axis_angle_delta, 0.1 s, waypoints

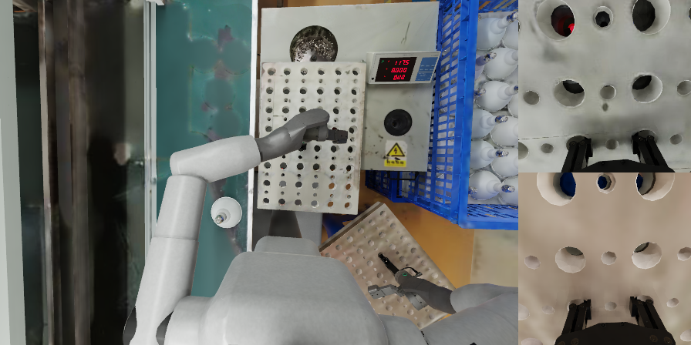R -137 -459 -200, 0 0 -100, 74 68 1, 42. L 378 -44 -35, 0 -1 -100, -100 -2 0, 42. Camera 294 29 818, -6 10 -99, 5 -99 -10

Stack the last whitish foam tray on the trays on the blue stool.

right position: -0.3 -0.1 0.0; rotation: -0.07 0.74 0.67 0.4; gripper: 0.0
left position: -0.2 0.1 -0.3; rotation: 0.49 0.85 -0.16 0.3; gripper: 0.0
